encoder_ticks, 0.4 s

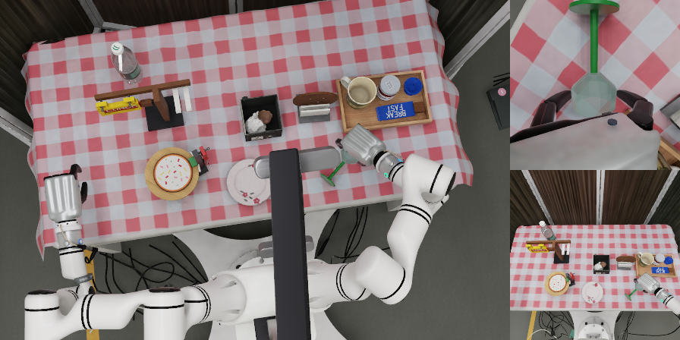R joints 52 -84 -41 -76 -71 77 1, 346 -283 40, -3 5 -100, 77 64 1, 58, tips 3 61 131, 4 138 138, -8 89 82, -26 88 79, -46 93 78. L joints -8 -67 -1 -88 81 88 5, 352 437 215, 52 -25 -81, 85 9 52, 27, tips -3 70 131, -1 120 138, 9 85 83, 27 86 78, 45 93 75. Camera 37 37 1814, 17 -2 -99, -14 -99 0
2642,1098,1580,1182,1245,2919,2058,58,3,61,131,4,138,138,-8,89,82,-26,88,79,-46,93,78,1957,1282,2036,1044,2972,3048,2100,27,-3,70,131,-1,120,138,9,85,83,27,86,78,45,93,75

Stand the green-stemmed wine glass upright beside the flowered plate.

2649,1098,1579,1192,1238,2914,2069,12,3,61,131,4,138,138,-8,89,82,-26,88,79,-46,93,78,1957,1282,2036,1044,2972,3048,2100,30,-3,71,131,-1,120,138,9,85,83,27,86,78,45,93,75
